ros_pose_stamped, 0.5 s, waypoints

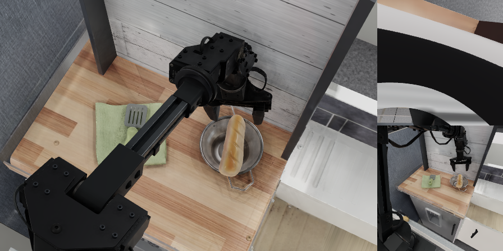R 389 -56 96, 1 -18 -98, 30 -94 17, 55. Camera 89 -133 761, 35 18 -92, 46 -89 0
pose: {position: {x: 0.3890, y: -0.0560, z: 0.0965}, orientation: {x: 0.985, y: 0.150, z: -0.007, w: 0.089}}
gripper: {position: 0.0553}

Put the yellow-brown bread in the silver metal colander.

pose: {position: {x: 0.3879, y: -0.0541, z: 0.1112}, orientation: {x: 0.984, y: 0.154, z: -0.012, w: 0.087}}
gripper: {position: 0.0560}
